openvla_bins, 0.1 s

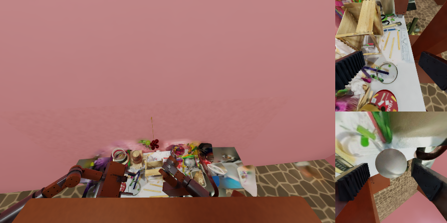R 119 500 671, 49 73 48, 87 -35 -35, 70. L -205 411 644, 70 51 49, 5 66 -75, 88. Base. Camera 871, 1 -75 -66

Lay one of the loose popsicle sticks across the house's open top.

126 125 125 128 128 128 204 128 128 128 128 128 128 254 128 128 128
